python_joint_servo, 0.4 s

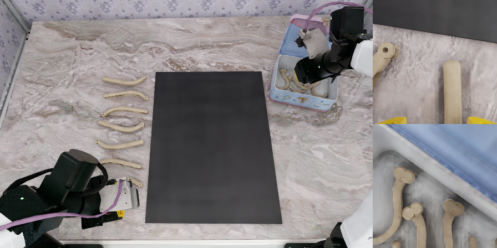R joints -4 113 81 -30 -6 -23, 473 -321 72, 46 6 -89, 33 -94 10, 23. L joints -31 46 18 -37 16 47, 127 175 38, 18 -43 -88, -98 -17 -11, 33. Camera 1 -1 704, 44 2 -90, 0 -100 -2
right.servo_j([-0.066, 1.980, 1.412, -0.524, -0.101, -0.408])
right.gripper.move(0.023)
left.servo_j([-0.536, 0.807, 0.310, -0.653, 0.283, 0.822])
left.gripper.move(0.033)

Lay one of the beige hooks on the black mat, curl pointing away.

right.servo_j([-0.067, 2.029, 1.417, -0.525, -0.105, -0.408])
right.gripper.move(0.022)
